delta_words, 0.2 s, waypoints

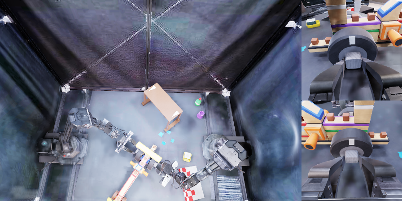R 77 1191 124, -70 52 49, 57 0 82, 26. L -48 1199 211, 80 21 -56, -57 1 -82, 26. Camera 1245, 3 91 42, 100 -3 0

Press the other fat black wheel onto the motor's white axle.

R left 4 away 24 tipaway 1 close 14 L near 1 tipaway 0 close 13
